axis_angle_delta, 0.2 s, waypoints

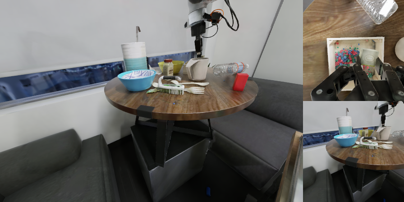R 562 -115 97, -18 -7 -98, -46 89 1, 33. Camera 184 489 168, 74 -47 -47, -57 -82 -7

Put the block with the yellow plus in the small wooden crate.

position: 0.3 -1.4 -2.7; rotation: -0.12 -0.61 0.79 1.8; gripper: 0.0
